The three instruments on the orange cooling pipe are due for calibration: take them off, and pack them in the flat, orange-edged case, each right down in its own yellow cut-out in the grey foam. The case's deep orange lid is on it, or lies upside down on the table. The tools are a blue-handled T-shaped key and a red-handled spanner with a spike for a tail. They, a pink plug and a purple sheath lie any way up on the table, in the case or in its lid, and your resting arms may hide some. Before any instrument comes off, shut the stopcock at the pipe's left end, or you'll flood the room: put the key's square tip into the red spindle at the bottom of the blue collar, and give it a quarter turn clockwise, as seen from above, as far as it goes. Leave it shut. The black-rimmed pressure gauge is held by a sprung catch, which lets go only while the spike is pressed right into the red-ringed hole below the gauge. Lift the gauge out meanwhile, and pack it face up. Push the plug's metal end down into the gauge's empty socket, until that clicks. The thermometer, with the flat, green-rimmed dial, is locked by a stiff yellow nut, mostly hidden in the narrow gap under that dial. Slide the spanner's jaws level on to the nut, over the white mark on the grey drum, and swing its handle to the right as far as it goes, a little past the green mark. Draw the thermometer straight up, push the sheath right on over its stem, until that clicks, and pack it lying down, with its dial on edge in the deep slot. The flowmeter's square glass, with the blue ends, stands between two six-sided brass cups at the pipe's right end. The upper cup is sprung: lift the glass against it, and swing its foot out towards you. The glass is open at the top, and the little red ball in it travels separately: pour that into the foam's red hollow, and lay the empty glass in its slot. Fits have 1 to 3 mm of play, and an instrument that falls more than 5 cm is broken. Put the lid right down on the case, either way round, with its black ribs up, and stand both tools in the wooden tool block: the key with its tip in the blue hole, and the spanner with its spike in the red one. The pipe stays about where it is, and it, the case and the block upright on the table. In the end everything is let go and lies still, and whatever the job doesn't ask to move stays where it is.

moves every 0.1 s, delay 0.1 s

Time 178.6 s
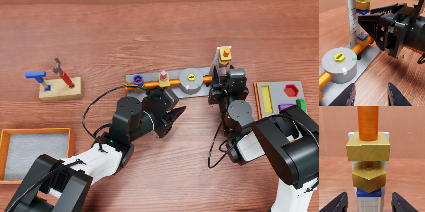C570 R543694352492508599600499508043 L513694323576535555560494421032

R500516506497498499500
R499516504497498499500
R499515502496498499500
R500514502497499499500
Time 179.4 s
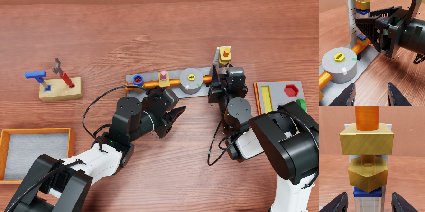C570 R543697353491510599600498509043 L513694323576535555560494421032

R499505500
R500502500
hold
hold
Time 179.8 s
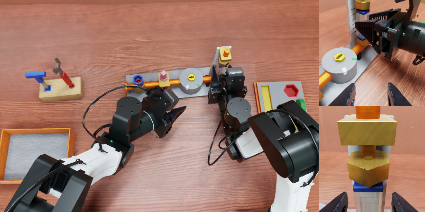C570 R543698353491511599600498509043 L513694323576535555560494421032

hold
hold
R500499500501500500460
R500499500501500500460
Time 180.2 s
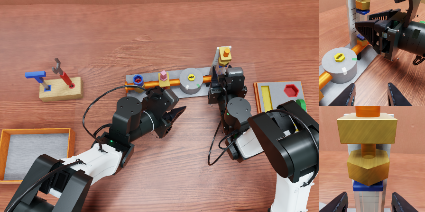C570 R543698353491511599600498510021 L513694323576535555560494421032

R500500500500500500481
R501500500500500500480
R501499500500500500480
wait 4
R500497500
R499495500
R499493499
R499491499
R498490498
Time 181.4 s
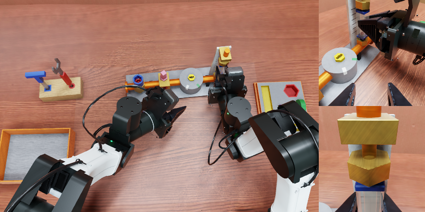C570 R543698353491512599599498510022 L513694323576535555560494421032

R498488498501499500490
R498489498
R498489498
R498489498
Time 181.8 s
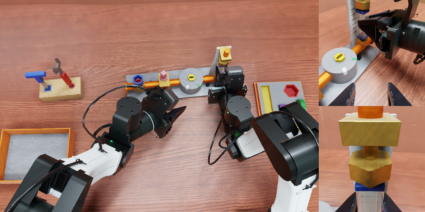C570 R542698353490513599599497510022 L513694323576535555560494421032

R498489498
R498489498
R499489499
R500489499
R500490499
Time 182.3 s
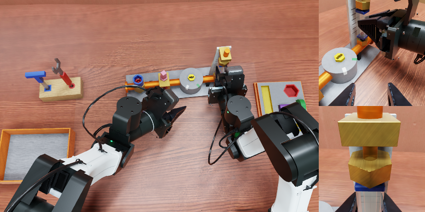C570 R542698353490514598599498510022 L513694323576535555560494421032

R500490499
R500493499
R500495500
R500497500
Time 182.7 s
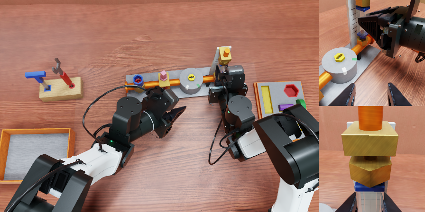C570 R542697353490513599599497511022 L513694323576535555560494421032

R500497500
R500497500
R500497500
R500498500
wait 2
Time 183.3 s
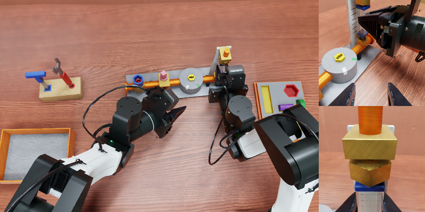C570 R542696353490512599599497511022 L513694323576535555560494421032

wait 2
R500501497492501500490
R500502495484501500490
R500497494481501501490
R500499495480501502490
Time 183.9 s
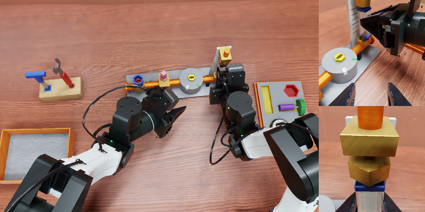C570 R543697351491529595599495511021 L513694323576535555560494421032

R500502496480502502490
R500504497479502502490
R500504501487502502490
R499505504494502503490
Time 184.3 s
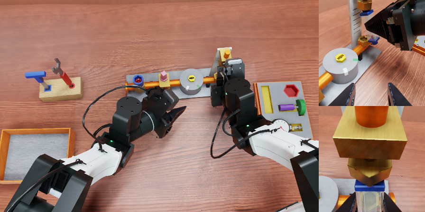C570 R543698348492550586599496511021 L513694323576535555560494421032

R498507504497501503490
R498510504497501502490
R499513504497501501490
R499514504497501501490
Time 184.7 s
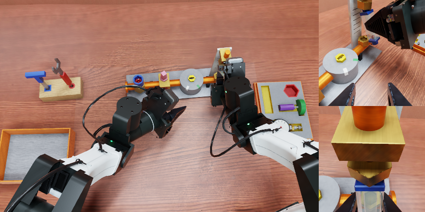C570 R543697348492549587599498511021 L513694323576535555560494421032

R500515504496501501490
R500516503496501500490
R500516503496500500490
R500516503496500500490
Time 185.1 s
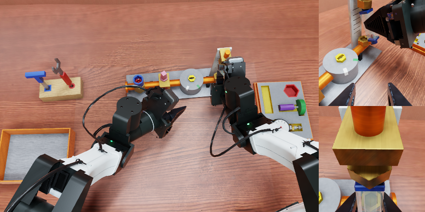C570 R543697349492549587599498510022 L513694323576535555560494421032

R500516502495500500490
R499513501496500500490
R499510501496500500490
R499508501497500500490
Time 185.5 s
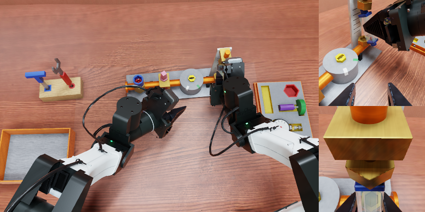C570 R543700349492551586599498510022 L513694323576535555560494421032

R499503501
hold
hold
hold
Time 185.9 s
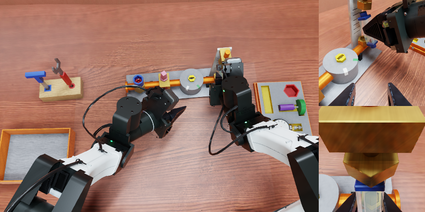C570 R543701349492552585599499510022 L513694323576535555560494421032

R500500497501500500490 L486501494496495502500
R499499493502500500490 L472503488492491504500
R499500491 L469501488493489504500
R502501488503501500490 L466500489493488505500
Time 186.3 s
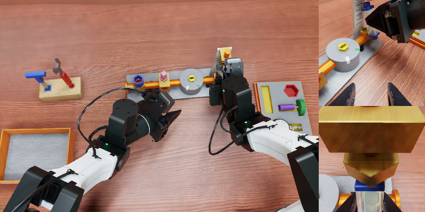C570 R543701349492551586599499510022 L507694320571541557565491425032

R503501484504501500490 L463505487490487506500
R503502482503501499490 L466505489491488505500
R504504474 L466503489492487505500
R504501468 L463506487490487506500
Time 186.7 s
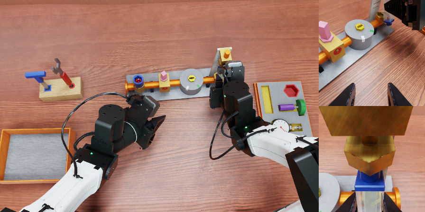C570 R543702346491549587599500510022 L496694315561552559574488434032

R504496470 L466505488492488506500
R512494478499507501490 L466504489493488506500
R519495484495513504490 L463507487491487507500
R521496487495514504490 L467506489492488506500
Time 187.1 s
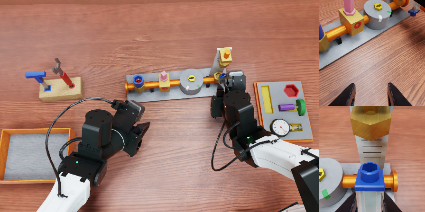C570 R545703339494554584600500507022 L484696309549563560583486446032

R521491495497516506490 L466503490492488506500
R521487500497517508490 L463502488491488507500
R519483503499516507490 L467498493494489506500
R519481505500517508490 L468492497497490507500
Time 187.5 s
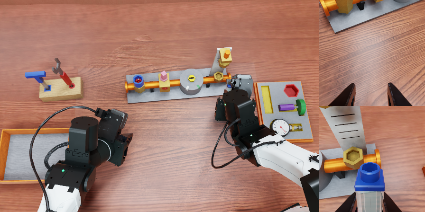C570 R550705337503563578600504493022 L473699303537574556591485461032

R520482505499518508490 L465493494495490508500
R519484504499516507490 L468494494495491507500
R519483504499517507490 L466494495495491508500
R520485503498517507490 L463495492494491509500
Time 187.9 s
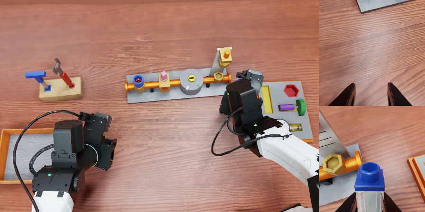C570 R555704338510570571597509477022 L462699298526582552596486474032

R518485504499516506490 L467495493495492508500
R518486504498516506490 L466495493495492509500
R519489503497516506490 L463496491493492509500
R518491503497515505490 L465496492494493509500
